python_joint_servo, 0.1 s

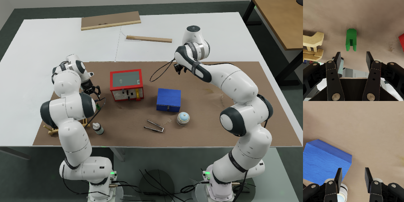R joints 7 17 13 -84 -3 102 1, 614 -157 248, 3 1 -100, 35 -94 0, 43. L joints -2 24 16 -98 -15 85 -13, 485 463 83, -51 -31 -80, 54 -84 -2, 54. Camera -143 49 1130, 51 0 -86, 0 -100 -1
right.servo_j([0.127, 0.304, 0.231, -1.467, -0.059, 1.783, 0.016])
right.gripper.move(0.043)
left.servo_j([-0.032, 0.421, 0.281, -1.710, -0.261, 1.476, -0.222])
left.gripper.move(0.054)

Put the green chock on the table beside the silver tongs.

right.gripper.move(0.044)
left.servo_j([-0.023, 0.409, 0.286, -1.735, -0.265, 1.518, -0.213])
